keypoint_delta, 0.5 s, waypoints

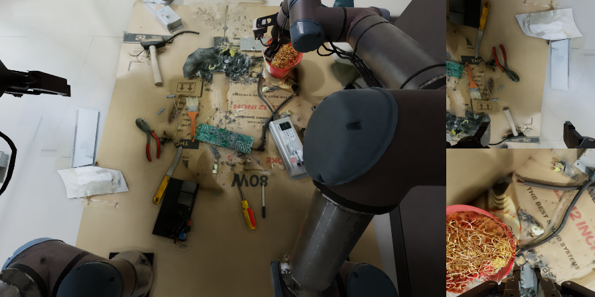R 173 622 633, -11 98 18, -60 8 -79, 18. L -354 359 277, -2 89 46, -100 -2 0, 88. Camera 779, 0 92 39, 100 0 0

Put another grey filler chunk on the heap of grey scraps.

R339577596479496503528500524
